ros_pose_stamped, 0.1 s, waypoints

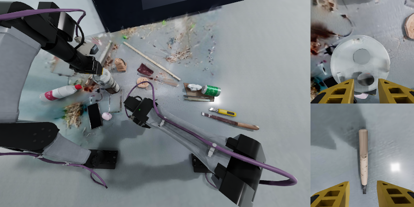R 212 20 58, -1 -1 -100, 99 -17 -1, 29. L 420 287 212, 19 -1 -98, -6 -100 0, 25. Camera 160 -15 571, 28 3 -96, 3 -100 -2
right_pose: {position: {x: 0.2120, y: 0.0205, z: 0.0577}, orientation: {x: 0.764, y: 0.645, z: -0.007, w: 0.002}}
right_gripper: {position: 0.0289}
left_pose: {position: {x: 0.4203, y: 0.2867, z: 0.2122}, orientation: {x: 0.995, y: -0.030, z: 0.095, w: 0.004}}
left_gripper: {position: 0.0248}

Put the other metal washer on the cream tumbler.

right_pose: {position: {x: 0.2139, y: 0.0203, z: 0.0396}, orientation: {x: 0.764, y: 0.645, z: -0.003, w: 0.009}}
right_gripper: {position: 0.0280}
left_pose: {position: {x: 0.4212, y: 0.2867, z: 0.2113}, orientation: {x: 0.995, y: -0.028, z: 0.097, w: 0.003}}
left_gripper: {position: 0.0294}
